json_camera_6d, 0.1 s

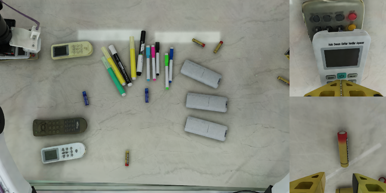R 450 -108 838, 1 22 98, 76 63 -15, 27. L -400 -143 836, -19 21 96, 1 98 -21, 0. Camera 847, -1 -20 -98
{"right": {"position": [0.450, -0.108, 0.838], "rotation": [0.648, -0.744, 0.162, 0.762, 0.631, -0.146], "gripper": 0.027}, "left": {"position": [-0.400, -0.143, 0.836], "rotation": [0.982, 0.028, 0.185, 0.013, 0.977, -0.215], "gripper": 0.000}}

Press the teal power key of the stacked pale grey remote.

{"right": {"position": [0.455, -0.106, 0.828], "rotation": [0.641, -0.751, 0.161, 0.768, 0.624, -0.144], "gripper": 0.028}, "left": {"position": [-0.400, -0.143, 0.836], "rotation": [0.982, 0.027, 0.186, 0.013, 0.977, -0.214], "gripper": 0.000}}
